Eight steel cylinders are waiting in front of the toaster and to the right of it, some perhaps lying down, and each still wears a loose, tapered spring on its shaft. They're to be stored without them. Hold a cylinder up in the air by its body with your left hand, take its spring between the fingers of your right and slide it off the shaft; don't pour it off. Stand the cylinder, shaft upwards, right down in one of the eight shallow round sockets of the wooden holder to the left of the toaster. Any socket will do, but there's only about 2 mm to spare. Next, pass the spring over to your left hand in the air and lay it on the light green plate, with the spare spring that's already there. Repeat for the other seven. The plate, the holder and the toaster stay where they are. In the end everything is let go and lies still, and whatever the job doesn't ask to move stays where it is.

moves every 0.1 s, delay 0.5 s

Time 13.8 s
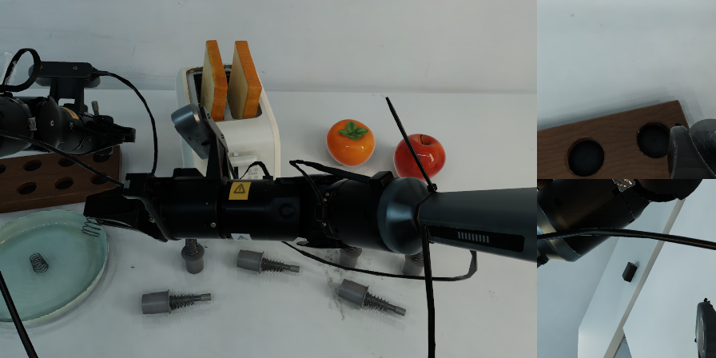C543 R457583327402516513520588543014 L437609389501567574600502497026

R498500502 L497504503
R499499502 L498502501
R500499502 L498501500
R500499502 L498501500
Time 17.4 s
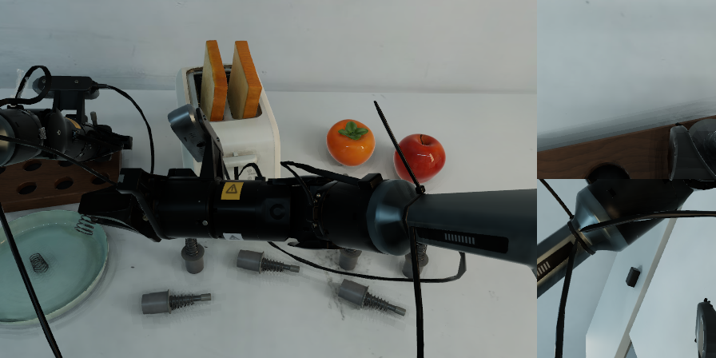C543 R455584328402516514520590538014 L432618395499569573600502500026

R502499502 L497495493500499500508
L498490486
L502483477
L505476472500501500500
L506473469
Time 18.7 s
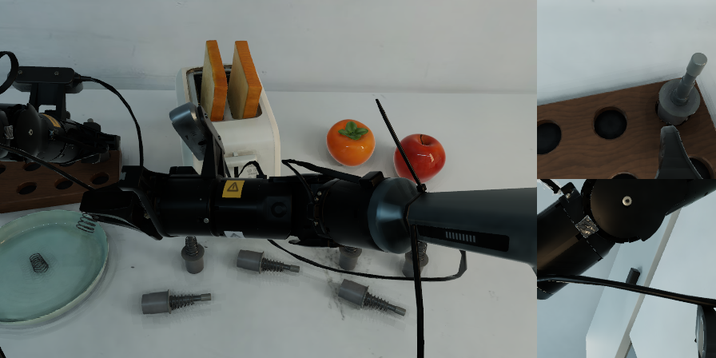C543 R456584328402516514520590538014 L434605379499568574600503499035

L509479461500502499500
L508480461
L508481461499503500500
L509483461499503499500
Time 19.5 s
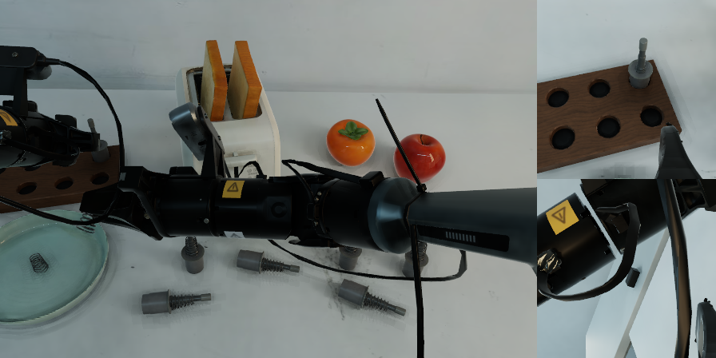C543 R456584328402516514520590538014 L438586358502563578600503495035

L512492458501504500500
L513498457501505500500
L514503457502506499500
L515511458502507499500
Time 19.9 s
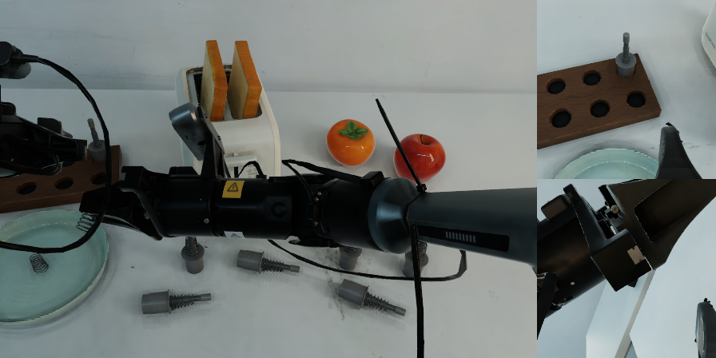C543 R455584328402516514520590538014 L441577344506560580600502491035

L516518461502508499500
L518523466503508499500
L517525471504508499500
L513519480503505498500
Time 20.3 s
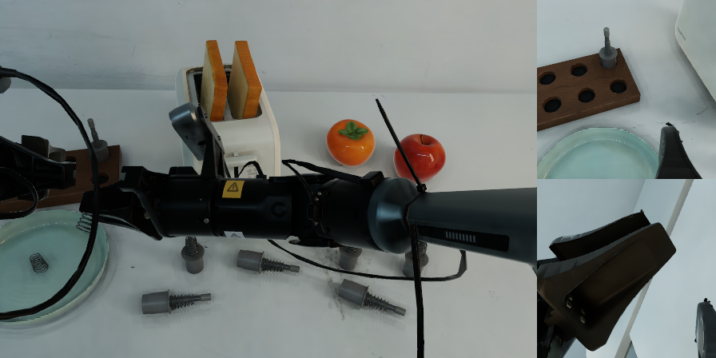C543 R455584328402516514520590538014 L445574333510557581599502486035

L510516488502505499500
L510515493502504499500
L509512501502503499500
L507510507
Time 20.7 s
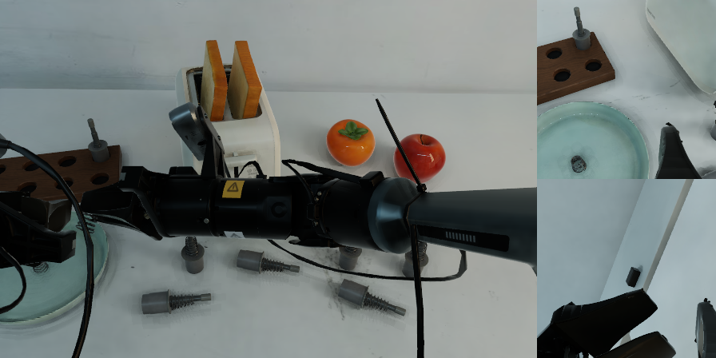C543 R455584328402516514520590538014 L451581321518554582597502478035

L506508510
L505509508
L504507508
L504506508
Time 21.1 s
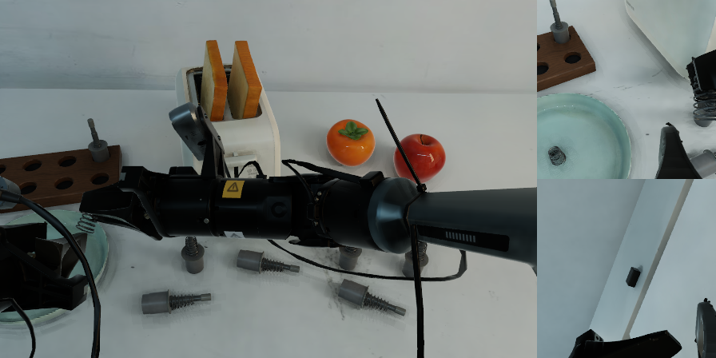C543 R455584328402516514520590538014 L453584318522551583596502473035

L504504509
L504504508
L503504506
L503503505
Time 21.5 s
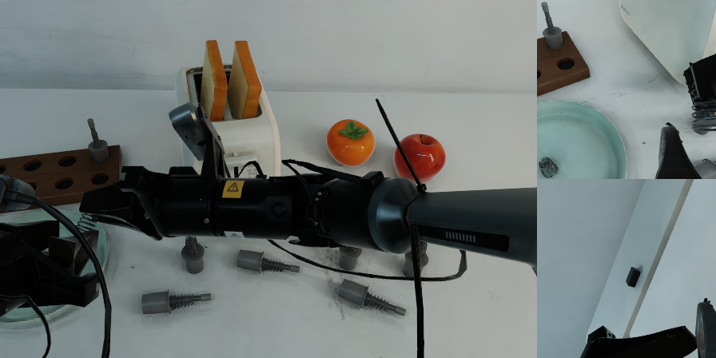C543 R455584328402516514520590538014 L455587321523551583596502472035

L502503503499500500474
L502503501499500500474
L501503500499500500487
L500503501499499500493
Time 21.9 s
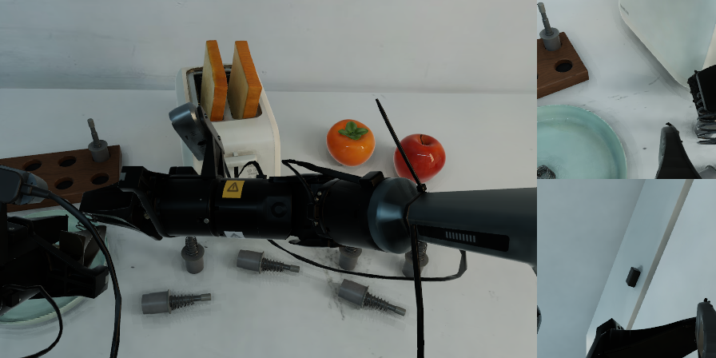C543 R455584328402516514520590538014 L456587324523551583596503472035

L499503501499499500493
L499503501499499500493
R499500500501501500516 L500503500
R499500499501500500516 L500503500
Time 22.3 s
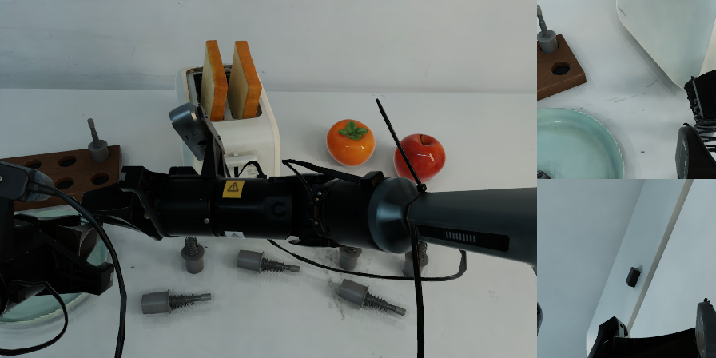C543 R456584328402516514520590538014 L456587324523550583596503472017

R499500500501500500510 L500502500
hold
hold
hold
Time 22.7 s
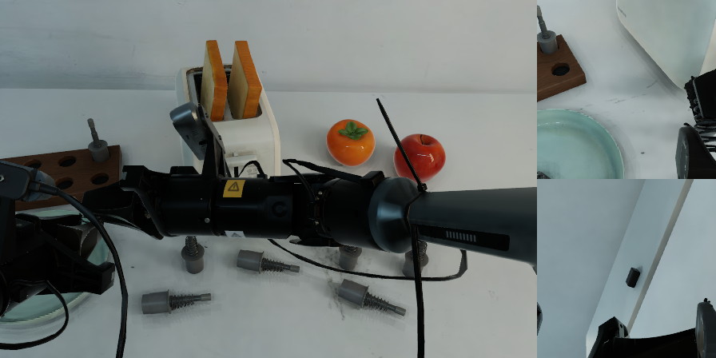C543 R456584328402516514520590538020 L456587325523551583596503472017

hold
hold
R504500500 L489502503499497500490
R508500499501501499500 L478504506498493500490
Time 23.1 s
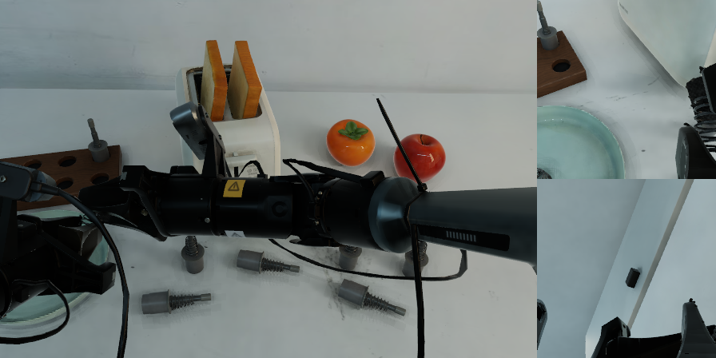C543 R456584328402516514520590539029 L456588325523551583596502472017

R511499498 L470512509493490501490
R513497497502500500500 L468520509489489502490
R513495499505500500500 L468526509486489502490
R513495498507500500500 L469530509484489502490
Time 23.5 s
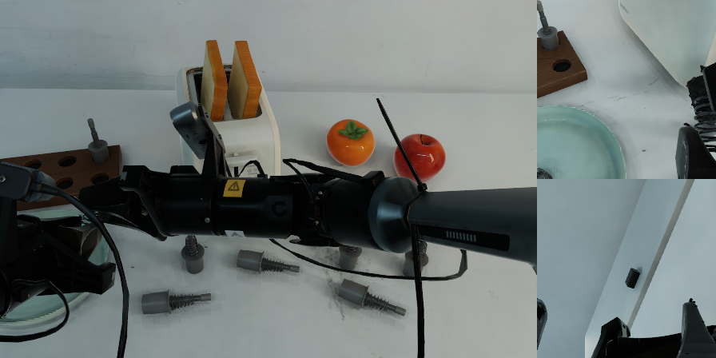C543 R456584329402516514520590539029 L456588325522551583596502473017

R512495498508500499500 L470530510484490502490
R512495497508500499500 L470529511484490501490
R511495497509500499500 L472527516484491501490
R509495498510500499500 L475525521484492500490
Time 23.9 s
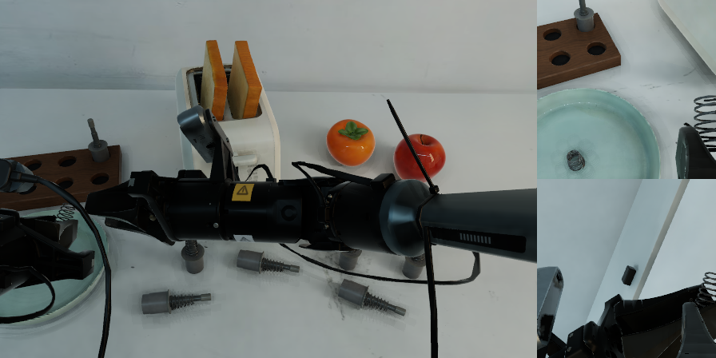C543 R459584327403517515521589541029 L445593328511559580599502486017

R508495498510501499500 L479521527485493500490
R508495498510501499500 L481518530486494500490
R508496498511501498500 L483517531487495500490
R508497497511500498500 L483518530488496500490
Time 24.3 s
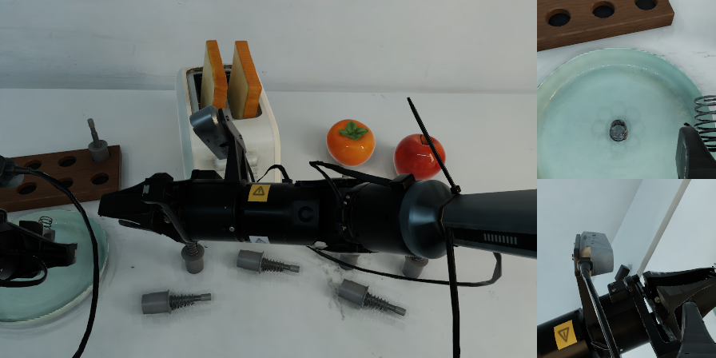C543 R462583326403517516523584549029 L435603332501572569600501497017

R508498497511500497500 L487519522491497500490
R508498497510500497500 L491519513493498500490
R508498498510501497500 L496523505496500501490
R509499498510501497500 L499527501
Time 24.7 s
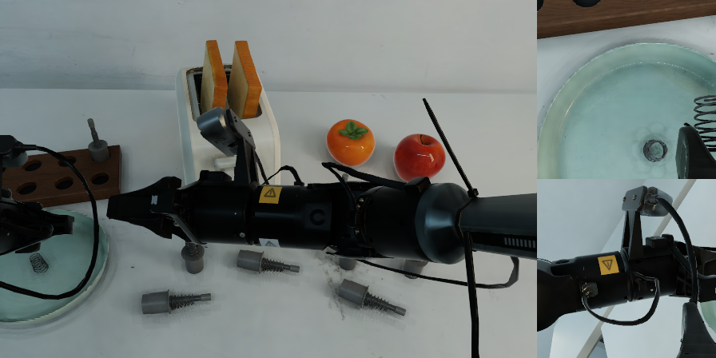C543 R465582326403517519525578558029 L429609343497582557600500505017

R509500498511501497500 L500525500
R510500497511501497500 L500522499
R510500497511501497500 L500513499499500500514
R510500497510501497500 L500507498499500500508
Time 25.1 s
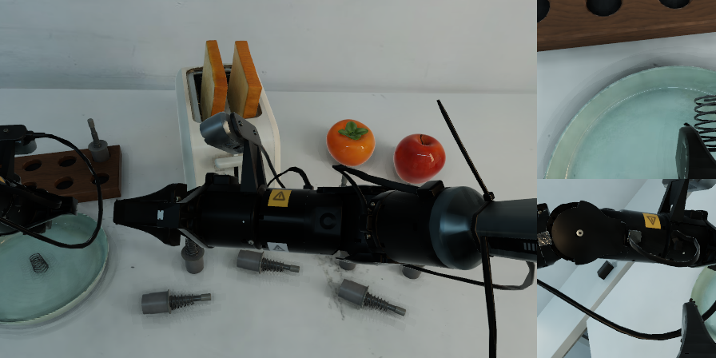C543 R467582324403517519526570567029 L426616349496587550600500507017

R510500496510501497500 L500492497
R511500496510501497500 L500480497
R511500495510500497500 L500473497
R511500495510500497500 L501469498
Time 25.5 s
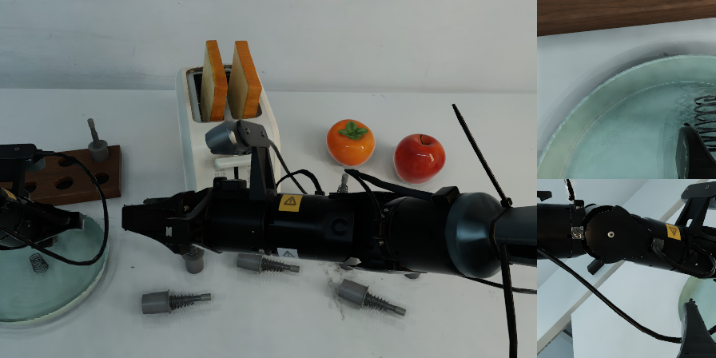C543 R469582323404518522528560575029 L426622350496587549600501507020

R511500494510500497500 L510474495503504501500
R511499494511500498500 L519480491505506501500
R511499493511500498500 L529486486508509501506
R512499493511500498500 L537490483510511501506
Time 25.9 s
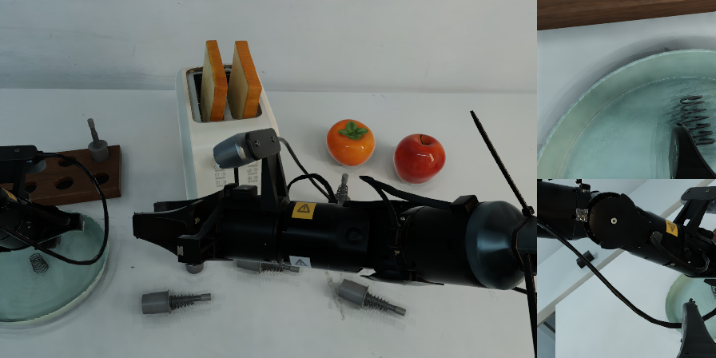C543 R472582321405518524530550581029 L426620349496587548600501507025

R512499493510500498500 L540492483513513501509
R511499493510499498500 L541493483515513500506
R511499493510499498500 L541494484516513499509
R512500492510499498500 L541494485517513498507
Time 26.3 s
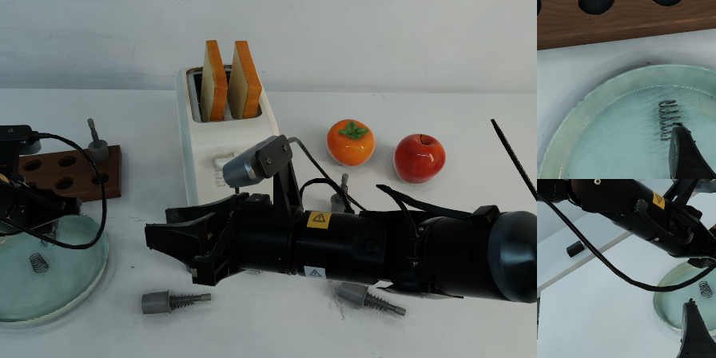C543 R476583319405519525531539587029 L430613348498585552600501503027

R512500492510500498500 L542493486515513498510
R512500492511500498500 L542491486514514497507
R512500493511500498500 L543491485512514498500
R511499493510500498500 L539491485510513497500
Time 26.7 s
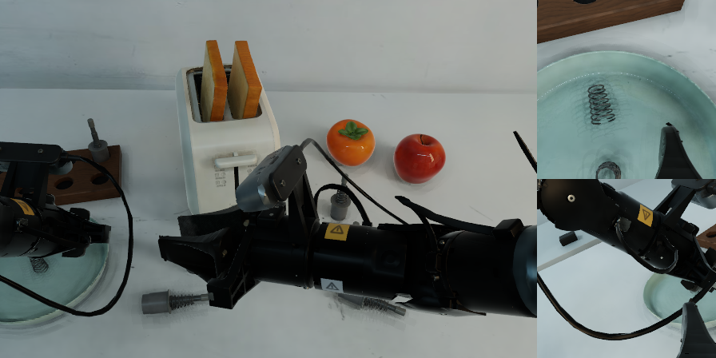C543 R479584317406520527531527591029 L443612342506577563599502489038

R508499495506500499500 L529492488507510499500
R506498496504500500500 L524494491506508498500
R505498497503500500500 L522496492505507499500
R505498498503500500500 L521497492505507498500
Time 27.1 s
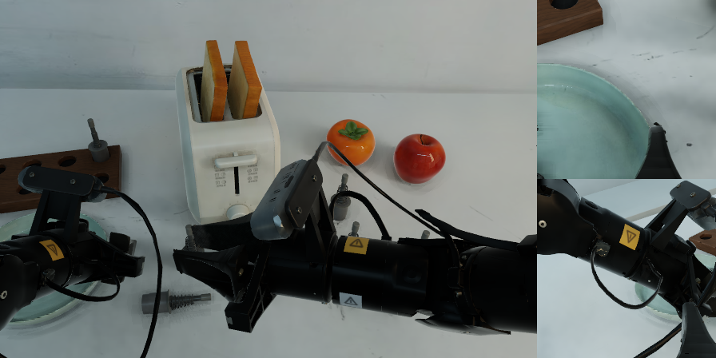C543 R483585314406520529532515594029 L457612338518567572597501475048

R504499498503500500500 L518499492504506499500
R503499498 L513501493502505499500
R503499498502500501500 L511504495501504500500
R504498498 L509506498500503500500
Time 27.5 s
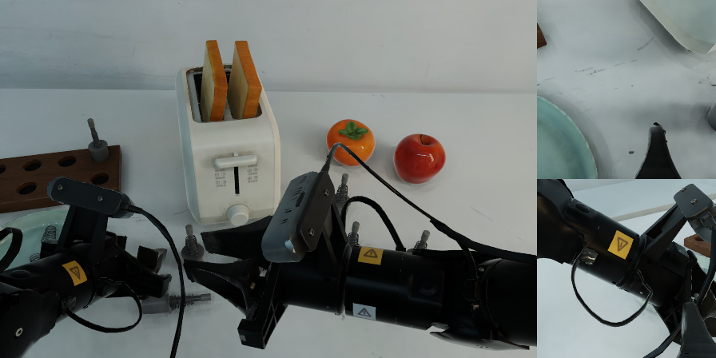C543 R485585313407520530532508595029 L466610335526561575594501466048

R504498497502499501500 L509508498500503500500
R504498497503499500500 L509507499501503500500
R504499497 L510505500501503500500
R503499497 L508504500
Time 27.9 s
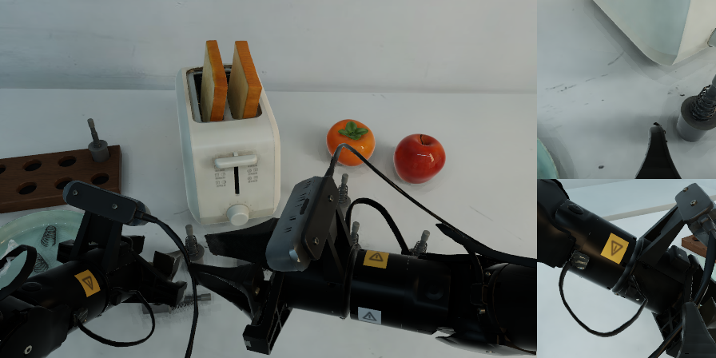C543 R486585313407520530532505595029 L470609334531558576592502461048

R502499498 L505502499
R501499499 L504500500
R501498499 L503499500
R501499498 L503499500
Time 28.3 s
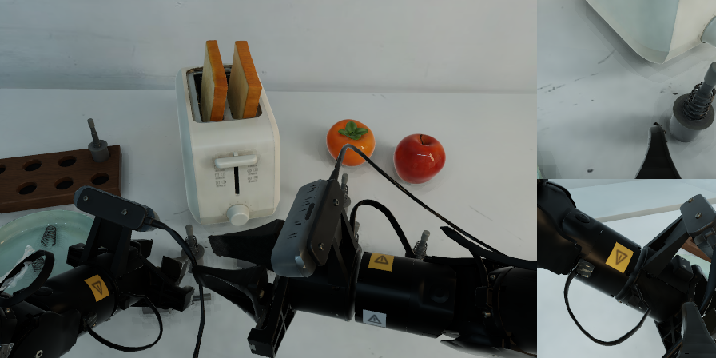C543 R487585312407519530531502595029 L472611334532558575591502459048

L503498500
L503499500
L502499499
hold
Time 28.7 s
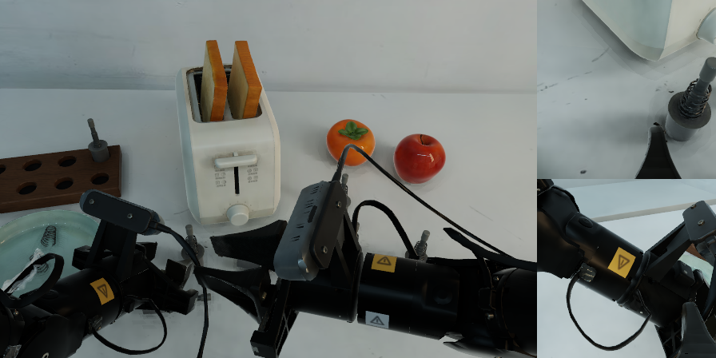C543 R487585312407519531531502595029 L473612334532558575591502459048

hold
hold
hold
hold
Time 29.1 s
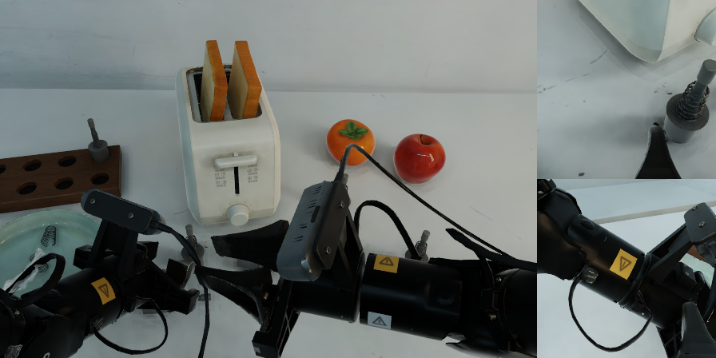C543 R487585312407518530531502595029 L473612334533558575591502459048

L503507507
L506514514
L509520520
L511523523
L509519521
L507515517
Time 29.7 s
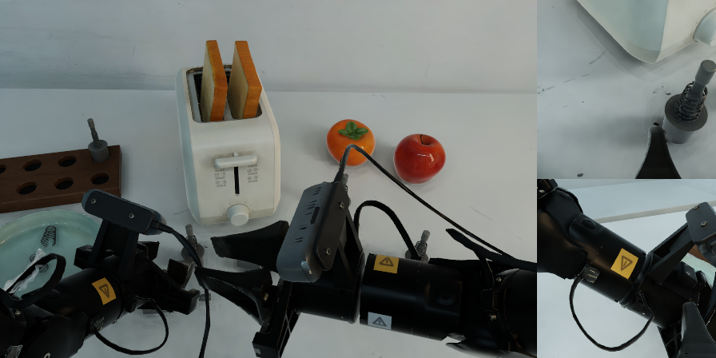C543 R487585312406519530531501595029 L474612335533558575591502458048

L504508510501499499460
L502504505501499500460
L500501502501499500467
L500501501500500500476
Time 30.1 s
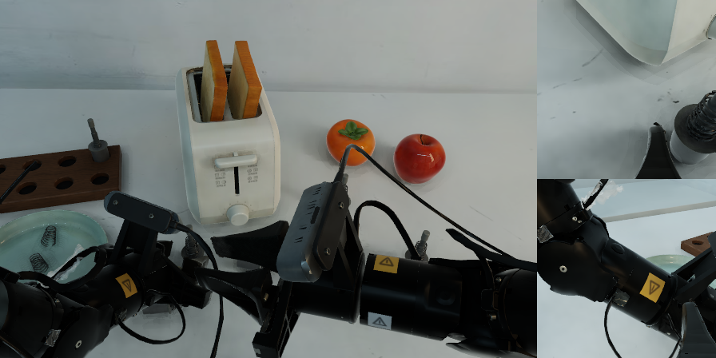C543 R487585312406519530531501595029 L477620341533558574591502458048

L500501501500500500476
L500501501500499499476
L498493500
L496485497
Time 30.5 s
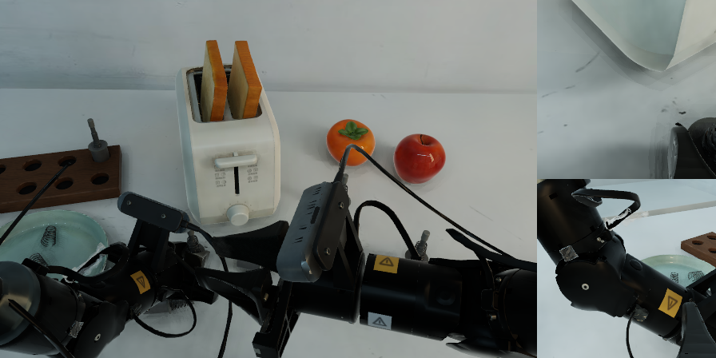C543 R487585312406519530531501595029 L478622343533557575591502458025

R497499503500498501500 L492476490
R493497505500496501500 L489468484
R489496507500494502500 L485468478502498499490
R487497509500493501500 L483472474
R485499511500491501500 L482475471
